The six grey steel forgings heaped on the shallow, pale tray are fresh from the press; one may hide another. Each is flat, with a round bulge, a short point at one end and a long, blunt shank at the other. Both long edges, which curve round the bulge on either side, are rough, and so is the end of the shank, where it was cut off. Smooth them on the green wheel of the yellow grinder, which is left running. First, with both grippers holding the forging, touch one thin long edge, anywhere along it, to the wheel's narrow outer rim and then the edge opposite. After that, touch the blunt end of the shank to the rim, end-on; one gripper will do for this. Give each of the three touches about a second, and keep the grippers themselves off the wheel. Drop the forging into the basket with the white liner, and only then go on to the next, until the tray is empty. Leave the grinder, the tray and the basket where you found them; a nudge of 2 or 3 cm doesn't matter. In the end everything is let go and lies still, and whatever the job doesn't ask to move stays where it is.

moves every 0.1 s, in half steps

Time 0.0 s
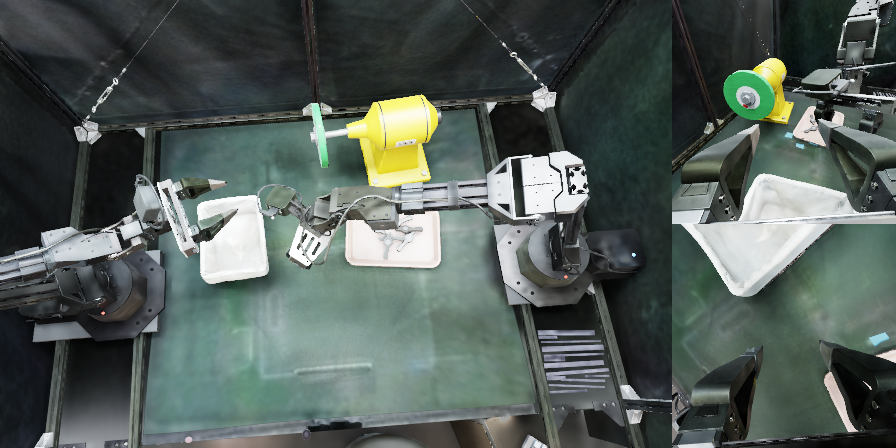C571 R479734315463592492542524587060 L449701332590504542543494410061

R522500506502494496464 L511502507486494505462
R545500512507490495464 L521504514471490509462
R564494520507488495476 L529500515465488509475
R574478527506488499495 L528494519465488507494
R562476528506492501500 L525492516472490503500
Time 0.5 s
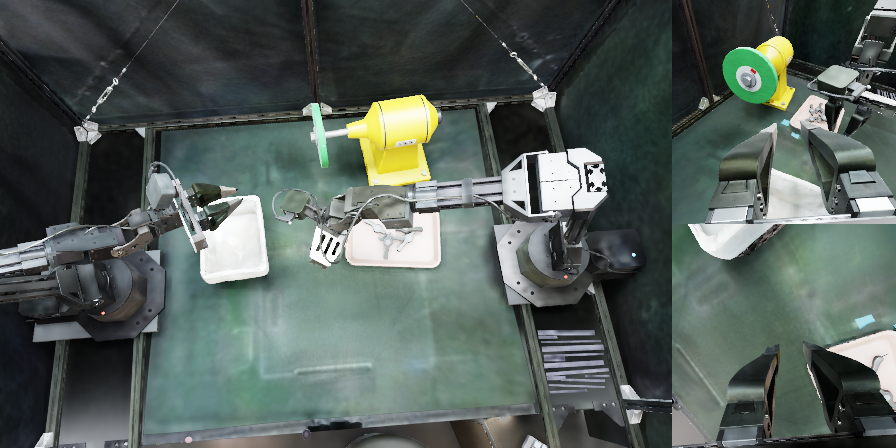C571 R490737316469595492536519591025 L452704334587519546549481415024

R564480530506492499500 L523490516472492503500
R570486528506490499500 L523490514472492503500
R570488528506492499500 L521488514474494502500
R572490529504492498500 L523488516468492501500
R576494529506488497500 L522488520464492501500
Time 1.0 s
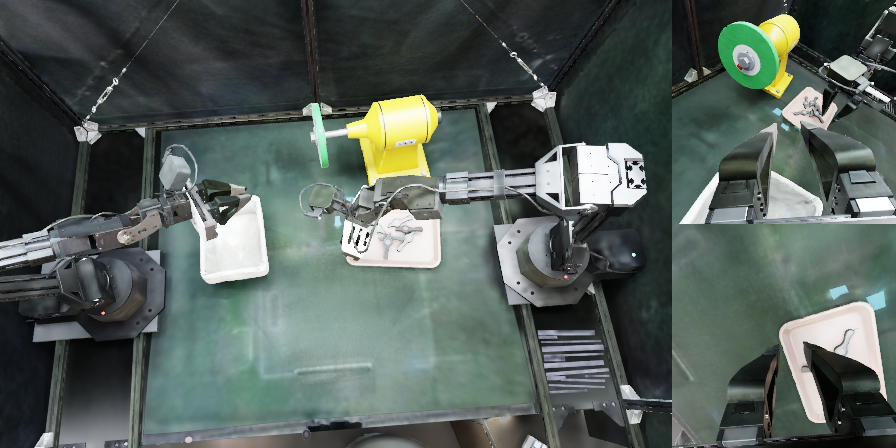C571 R505737321473596493529515595025 L456705336584533544554465423024

R552492523504492498500 L516486520476494500500
R546496520504492496500 L518488518474494498500
R548498521504490496500 L522486518466494497500
R548500521507486495500 L526486520459496492500
R544498520507486495500 L526484524459496488500
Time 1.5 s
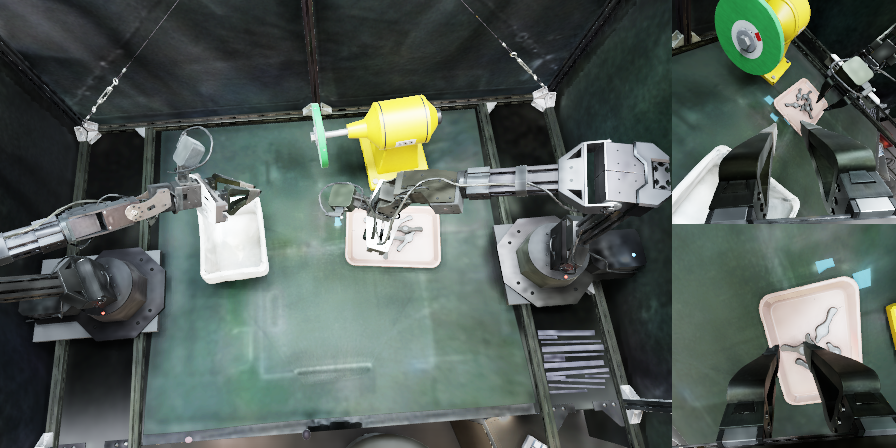C571 R517738325479598494519510598025 L460707338582546535557446438024

R537498517507486493500 L526482522457496482500
R531498515507486493500 L528482521456496480500
R525498512505486492500 L528480521458498476500
R523498512505486492500 L526478522462498474500
R521498512505486490500 L526478520464500473500
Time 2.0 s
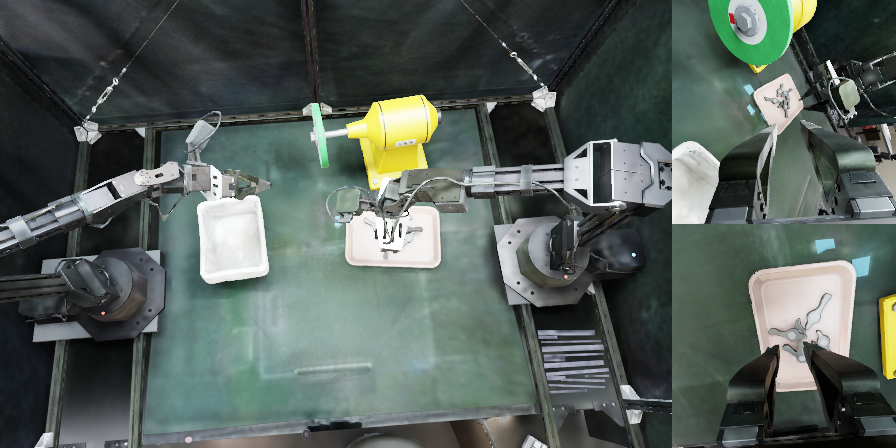C571 R523739326485599495508506599025 L465708341586546522551424459024

R519496512505486492500 L526478520467500471500
R517498512505486492500 L526478520467498467500
R515498511505486492500 L526474520469498463500
R515498513505484490500 L524474522471496461500
R515498511505484490500 L522478522471494461500
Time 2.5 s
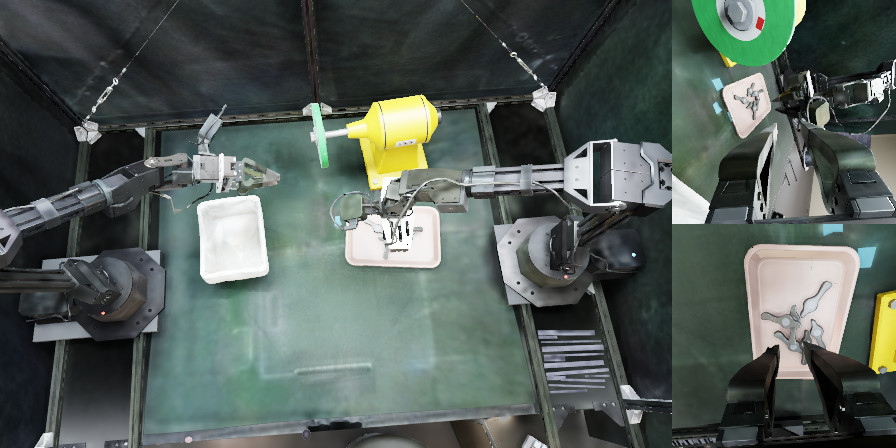C571 R528739327494600497495503600025 L471707344595529512531406484024

R511498511503486492500 L518482520475492464500
R505498511503488494500 L515486515479492466500
R503498510502490496500 L513486515485492470500
R503500510503492494500 L511486513488492473500
R501500510503492494500 L511486513490492473500
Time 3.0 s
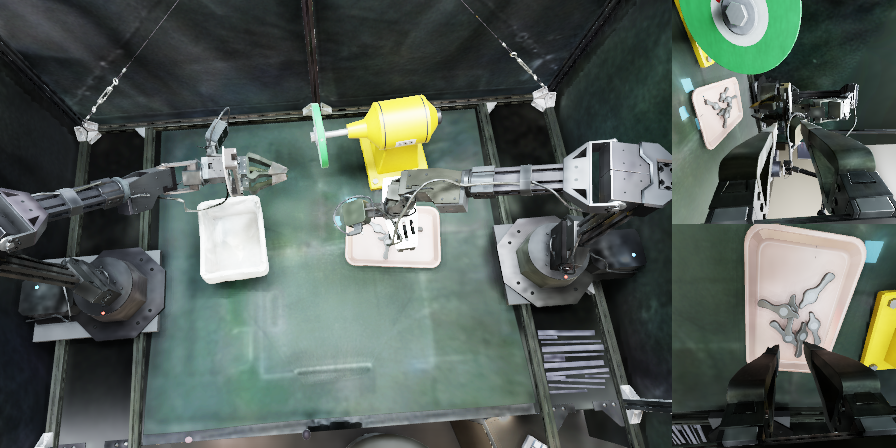C571 R530739328499600498485502599025 L474708348598512514512401500024

R503500510503492494500 L511484509490492473500
R499498508502494498500 L509486507494494477500
R497498506 L504484502499496486500
R495498506 L500484500501498492500
R493498505 L498484498
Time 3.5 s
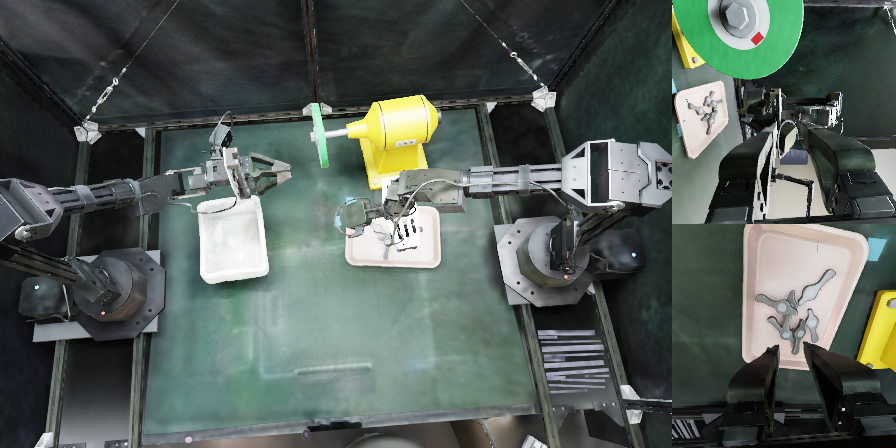C571 R531739329501600499482501598025 L476708349599503517502400506024

R494498503 L498484498505500494500
R496498504 L498484500505500494500
R496498504 L498486500
R496498504 L498490500
R496500504 L498494502
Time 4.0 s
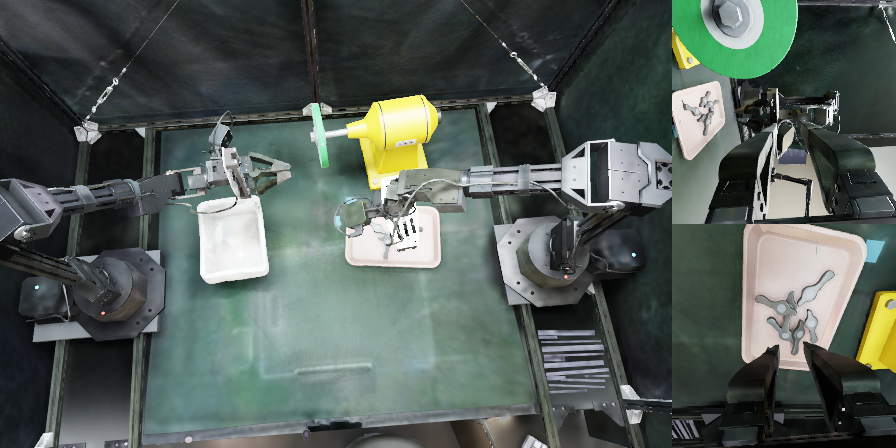C571 R531739329501600499482501598025 L476707349599501517501400505024

R498500504 L498496500
hold
hold
hold
hold
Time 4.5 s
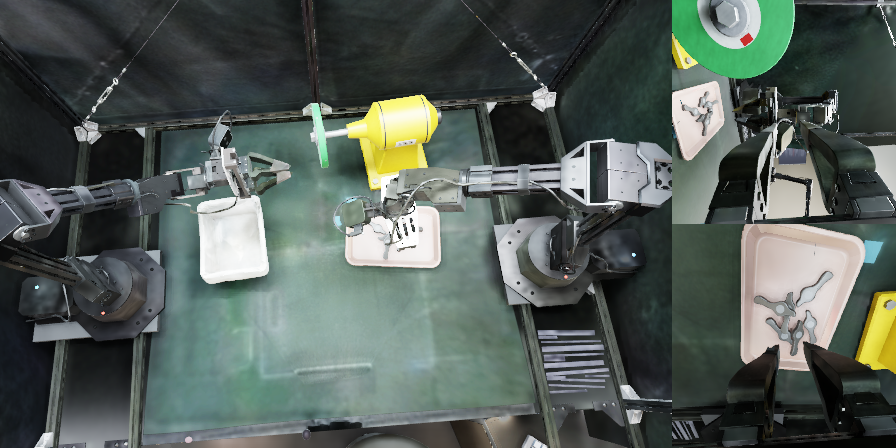C571 R531739329501600499482501598025 L476706348599501517500400504024

hold
hold
hold
hold
hold
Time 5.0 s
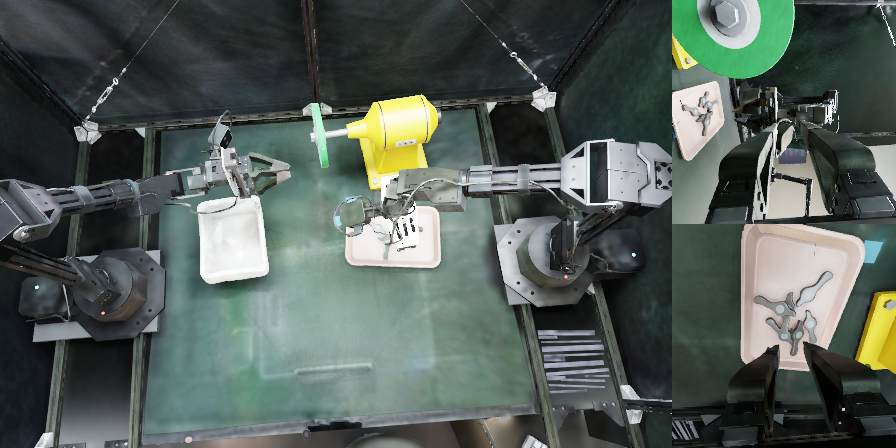C571 R531739329501600499482501598025 L476706348599501517500400504024

hold
hold
hold
hold
hold
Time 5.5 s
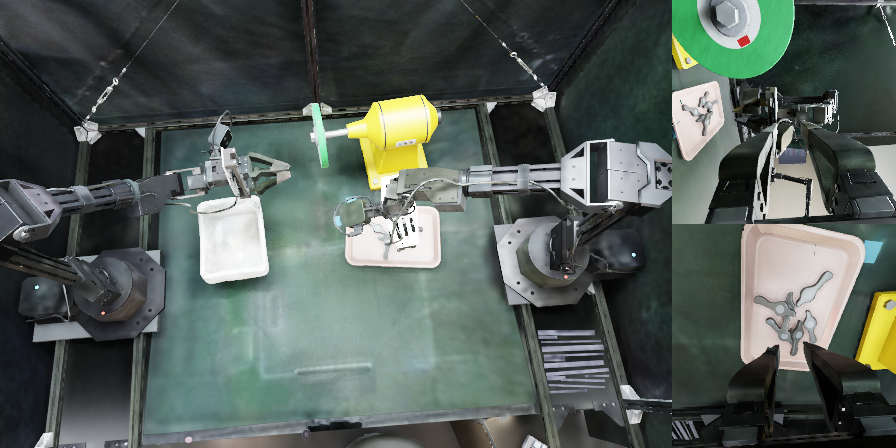C571 R531739329501600499482501598025 L476706348599501517500400504024

hold
hold
hold
hold
hold
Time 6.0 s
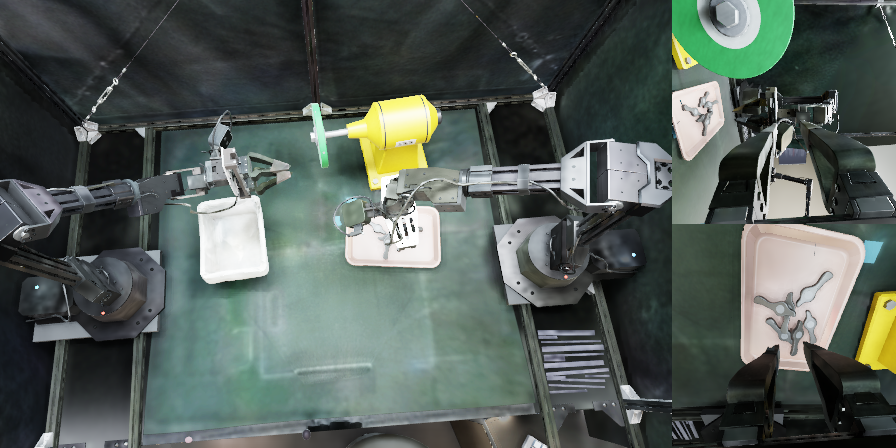C571 R531739329501600499482501598025 L476706348599501517500400504024

hold
hold
hold
hold
hold
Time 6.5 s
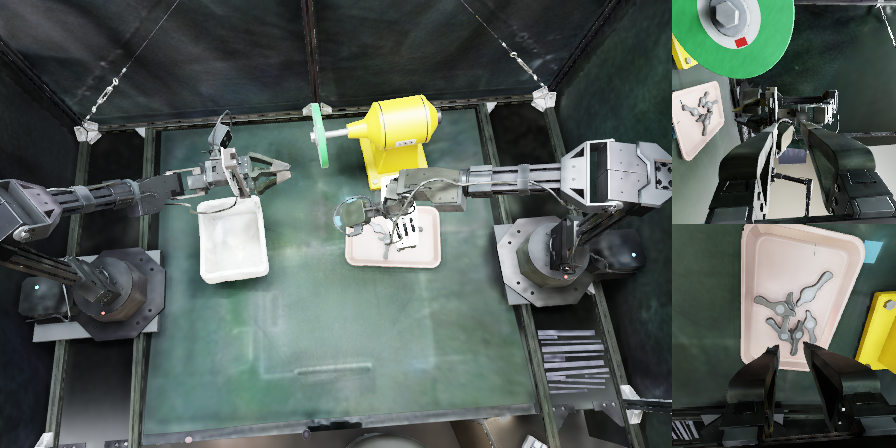C571 R531739329501600499482501598025 L476706348599501517500400504024

hold
hold
hold
hold
hold
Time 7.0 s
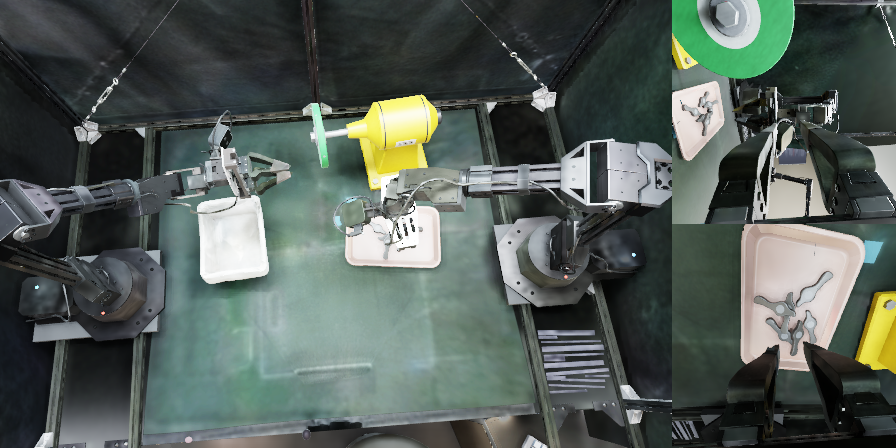C571 R531739329501600499482501598025 L476706348599501517500400504024

hold
hold
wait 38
R495506491502516498500
R490512481504532498500
R488514473506542499500
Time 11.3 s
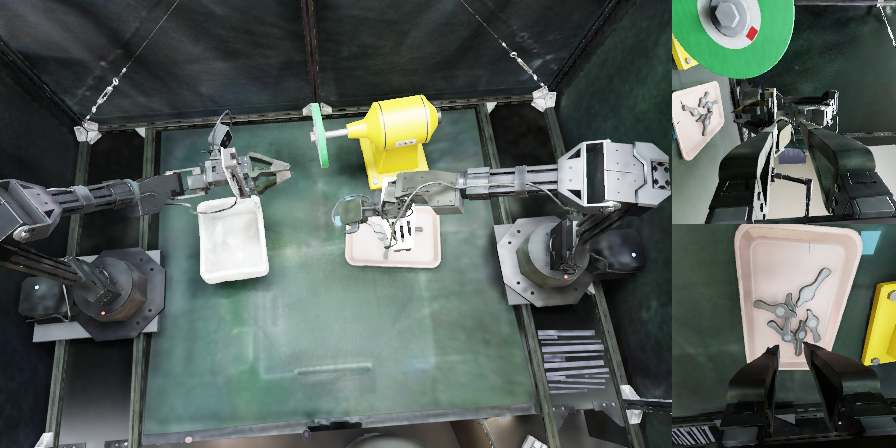C571 R530740328502600501496499600025 L476706348599501517500400504024

R489514471506542501500
R488514477506544501500
R490514481506544501500
R491514485508544501500
R493512485508544503500
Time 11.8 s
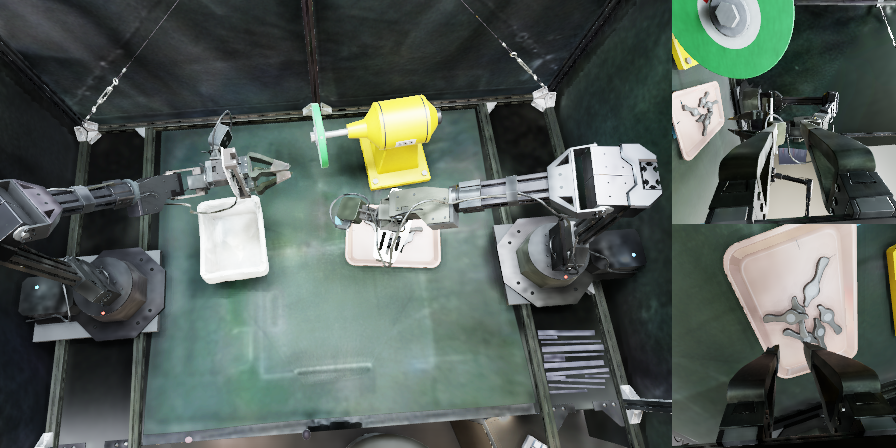C571 R528743324503600506531494595025 L476706348599501517500400504024

R493512485508544503500
R495510489508544503500
R497510490508544503500
R497508492508544503500
R497510492508542503500
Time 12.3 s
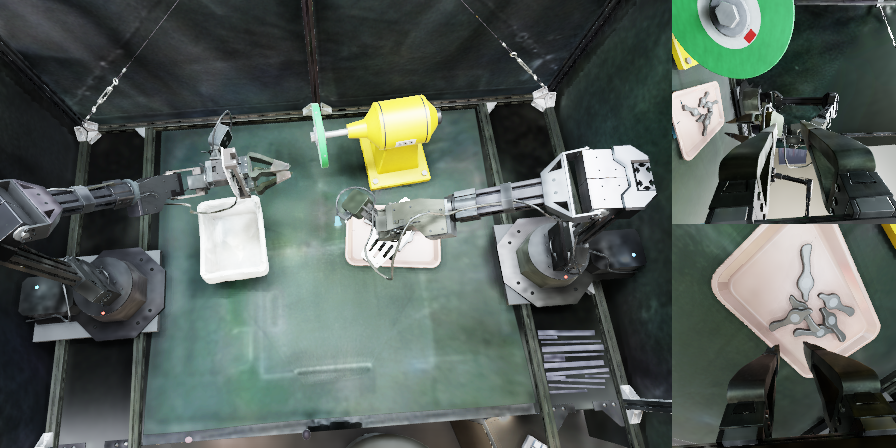C571 R528745322504599510563490577025 L476706348599501517500400504024

R497510492508542505500
R497508492508542505500
R497508494510544505500
R497510494510544505500
R497508494510542505500
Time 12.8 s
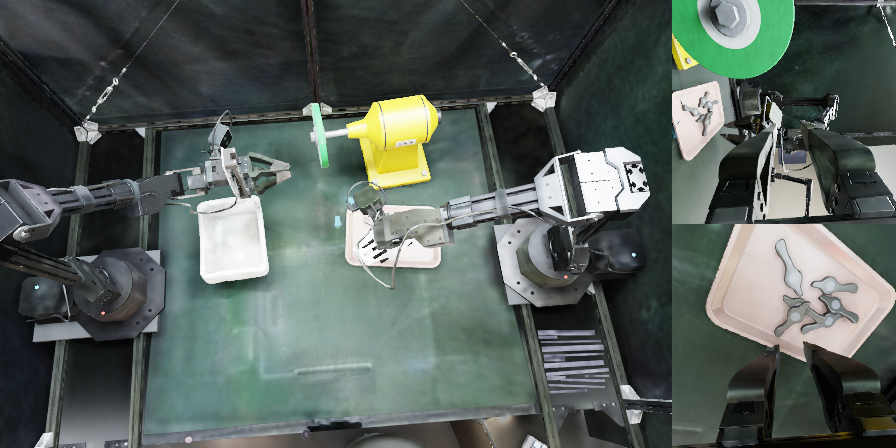C571 R527747320505599515587488549025 L476706348599501517500400504024

R497508494509542507500
R497510494509542507500
R499510494509542507500
R498510496509542507500
R498510496509542507500
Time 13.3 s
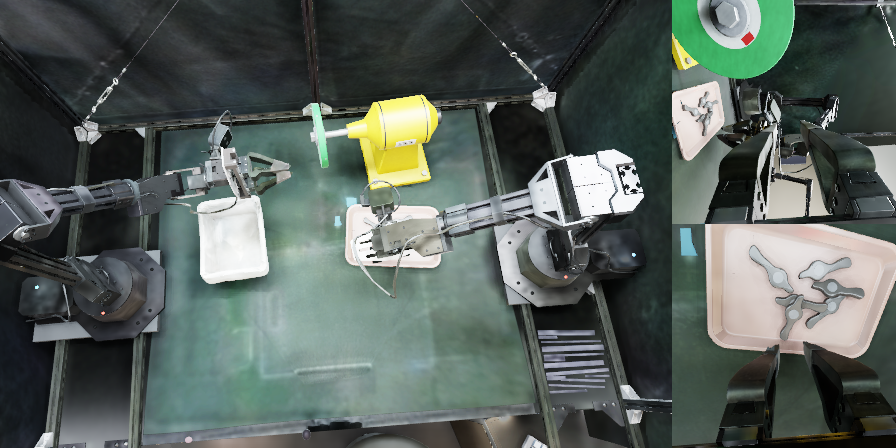C571 R526749319506598520598491515025 L476706348599501517500400504024

R498510496509544509500
R499510494509542509500
R499510494509542509500
R500508496508526505500
R500504498504510500500
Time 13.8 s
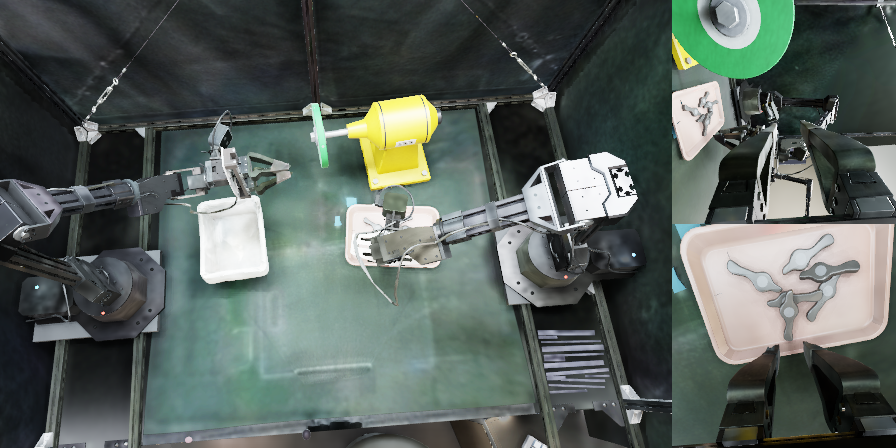C571 R526751318506597524599497486025 L476706348599501517500400504024

hold
hold
hold
hold
hold
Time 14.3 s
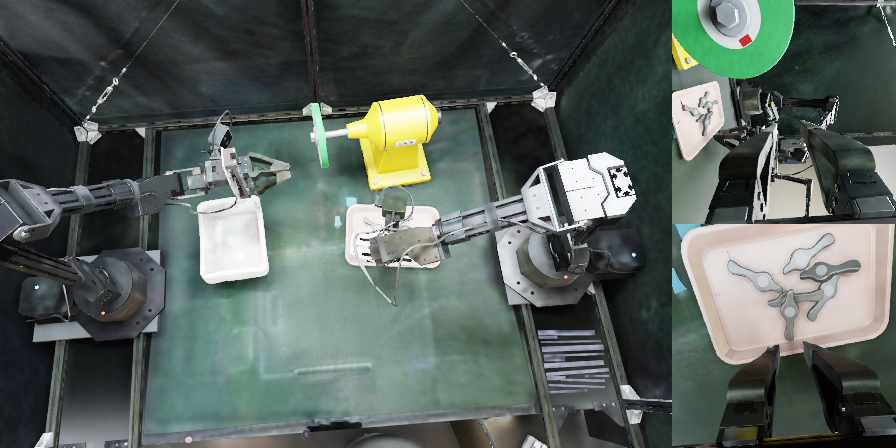C571 R526751318506597524599497485025 L476706348599501517500400504024

hold
hold
hold
hold
hold
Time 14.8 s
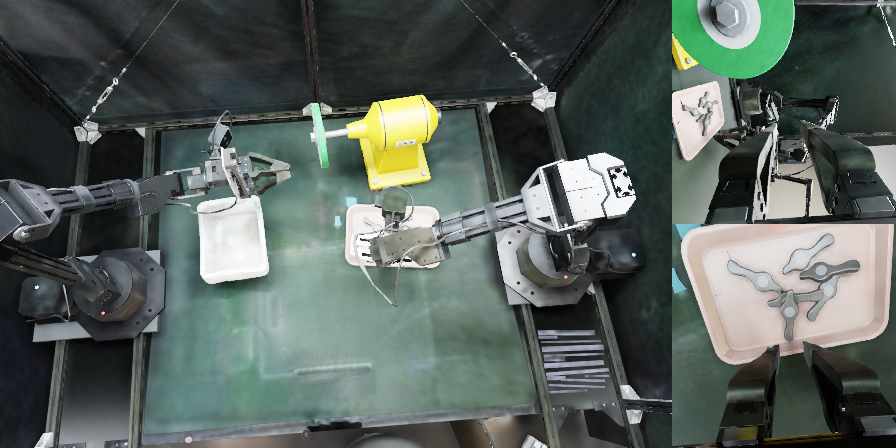C571 R526751318507597524599497485025 L476706348599501517500400504024

hold
hold
hold
hold
hold
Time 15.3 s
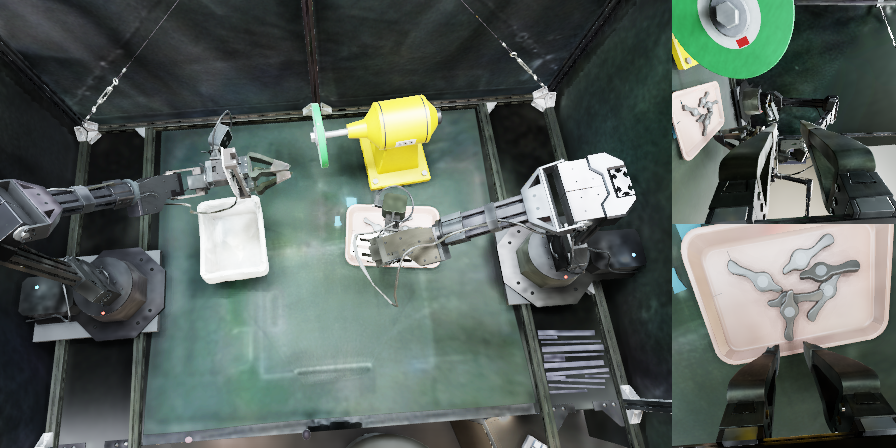C571 R526751318507597524599497485025 L476706348599501517500400504024

hold
hold
hold
hold
hold
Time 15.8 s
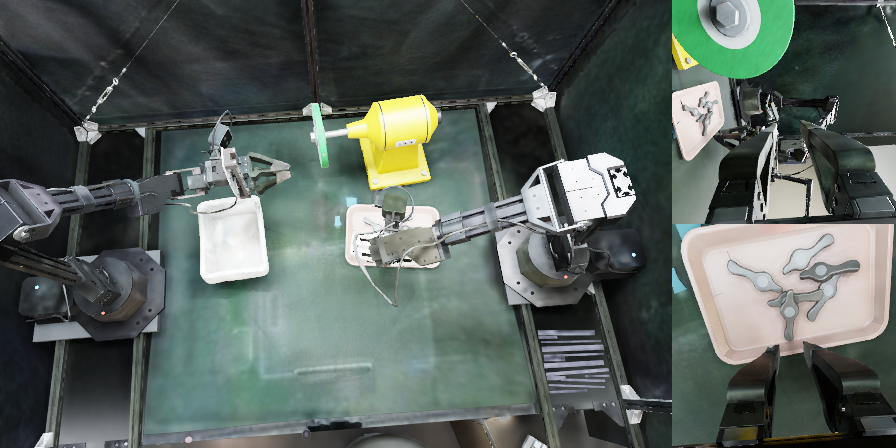C571 R526751318507597524599497485025 L476706348599501517500400504024

hold
hold
hold
hold
hold
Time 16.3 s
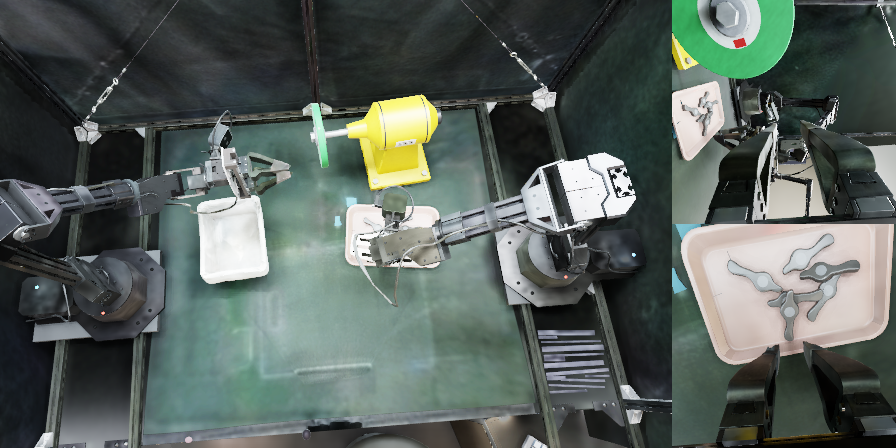C571 R526751318507597524599497485025 L476706348599501517500400504024

hold
hold
hold
hold
hold
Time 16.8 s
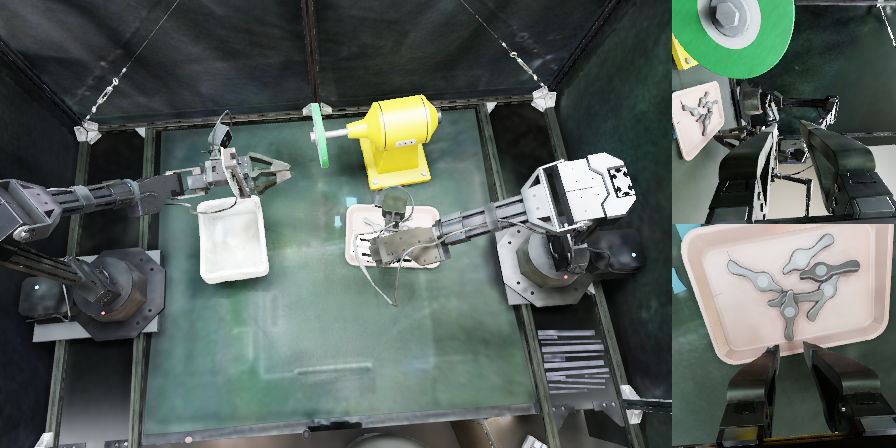C571 R526751318507597524599497485025 L476706348599501517500400504024

hold
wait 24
R502508500
R500512502
R502518500
R504522502
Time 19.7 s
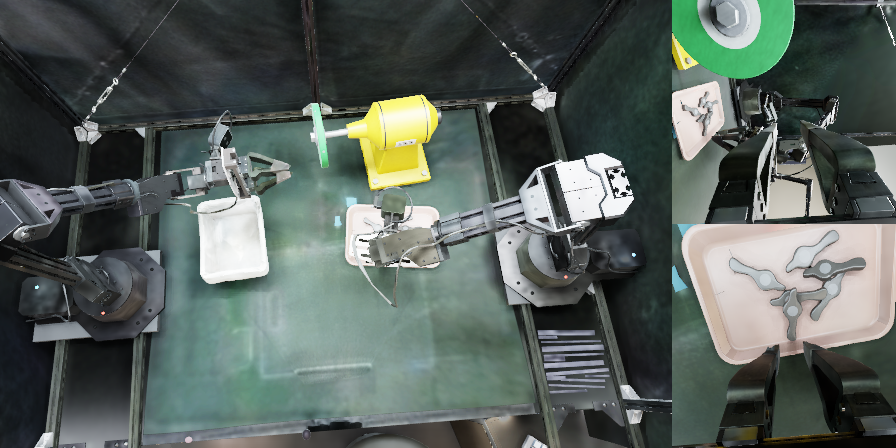C571 R525753318506597524599498486025 L476706348599501517500400504024

R508522505
R508522505
R508522505
R507522507
R509522509
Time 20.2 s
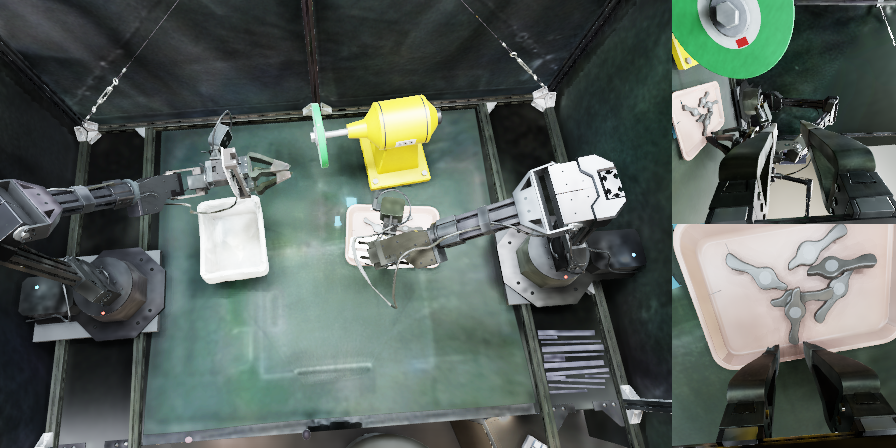C571 R525756318505597524599498486025 L476706348599501517500400504024

R511522509
R509522511
R509522511
R509516509
R509512509
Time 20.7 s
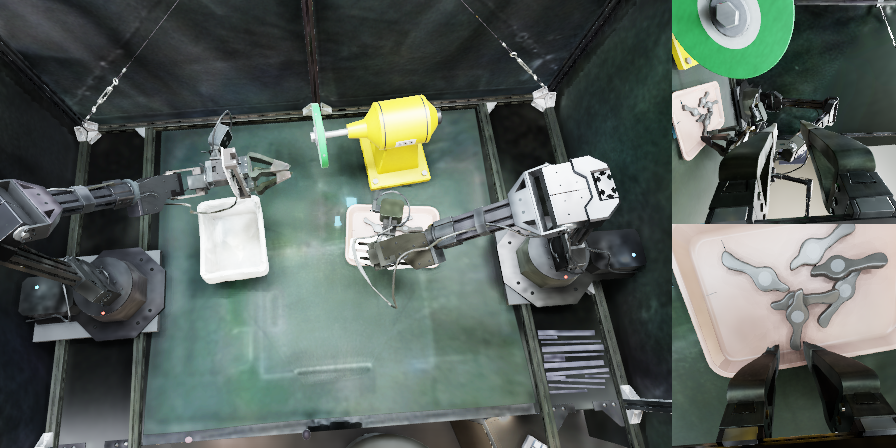C571 R525759318505597524599498486025 L476706348599501517500400504024

R509508507
R509506507
R509506507
R509506507
R508506505502500498475
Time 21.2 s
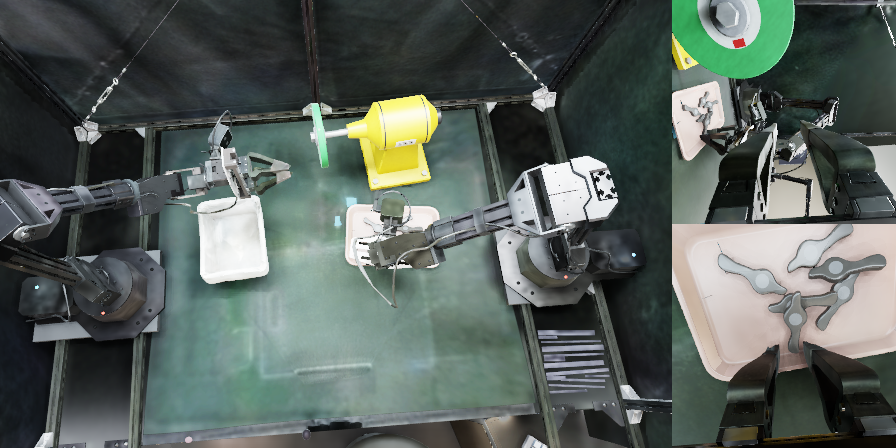C571 R525760319506597524599497486018 L476706348599501517500400504024

R504502504502500498475
R502502502502500500488
R502502500500500500489
R502500500500500500489
R500500500500498500489
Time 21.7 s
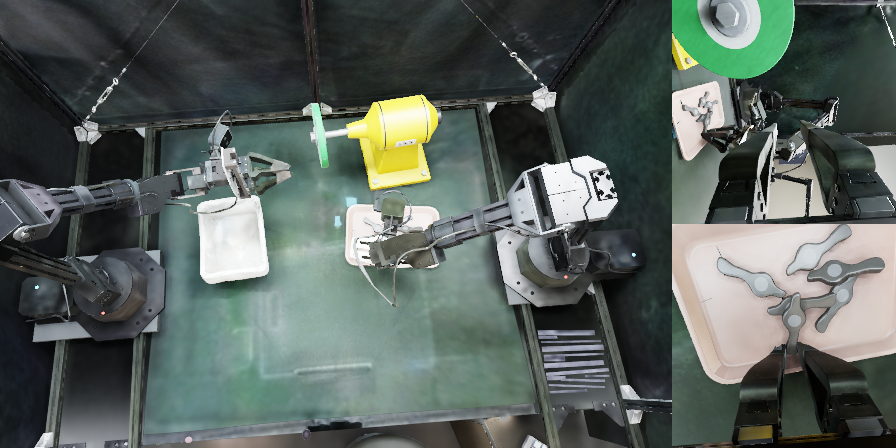C571 R526760319506597525599497486012 L476706348599501517500400504024

hold
hold
hold
hold
hold
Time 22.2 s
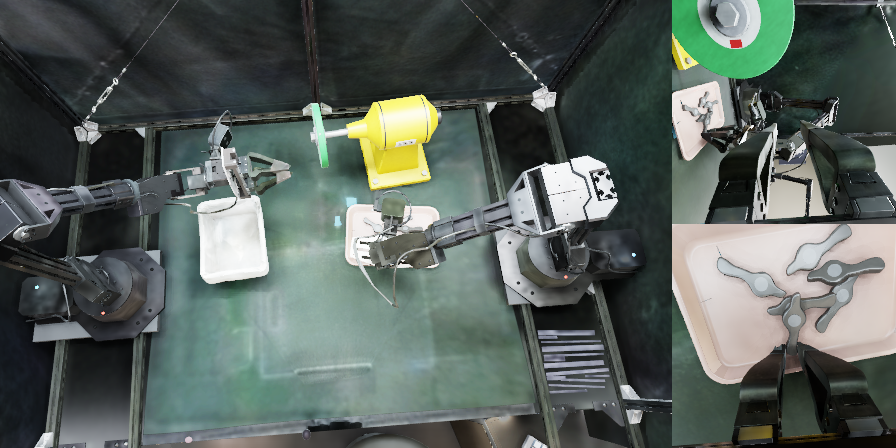C571 R526760319506597525599497486012 L476706348599501517500400504024

hold
hold
hold
hold
hold
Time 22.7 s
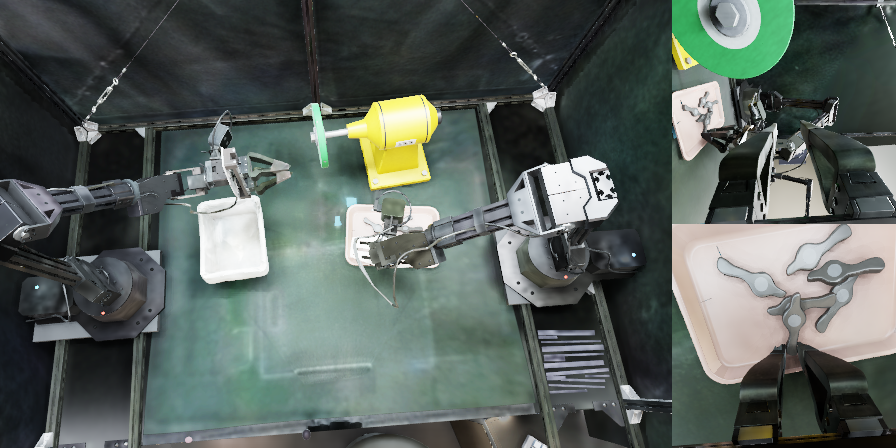C571 R526760319506597525599497486012 L476706348599501517500400504024

hold
hold
R500482498 L502504500
R498464496 L502506500
R496454500496484498490 L502510500
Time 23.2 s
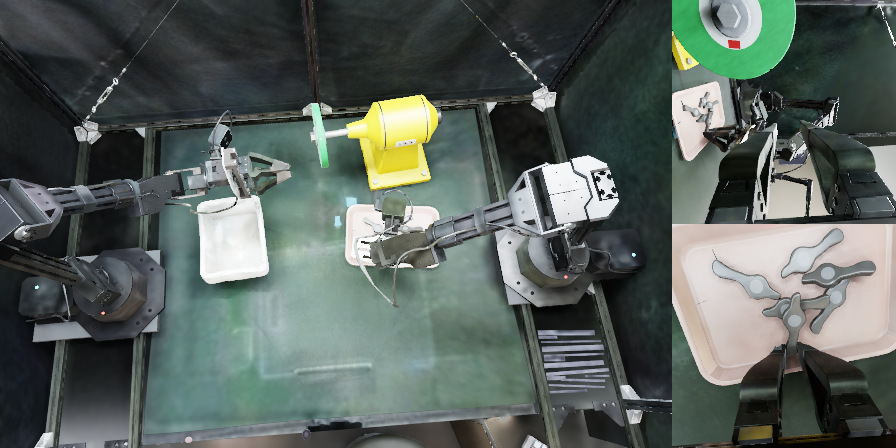C571 R527759320509596525599495487012 L476706349599501517500400504024

R486446503492470497490 L500510500500500502500
R473442508490462499490 L500510498
R466442515490460501490 L500512498
R462440521490460501490 L500512498
R460438524490460501490 L500514498
